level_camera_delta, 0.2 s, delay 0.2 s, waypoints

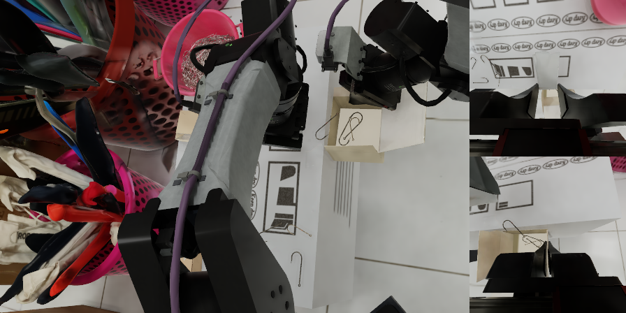R -151 725 276, -85 51 8, 16 11 98, 2. L -235 639 212, -46 89 3, 14 4 99, 42. Camera 697, -45 86 24, 89 46 0

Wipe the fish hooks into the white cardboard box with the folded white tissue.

R498500500500500501499 L490520513501500500458
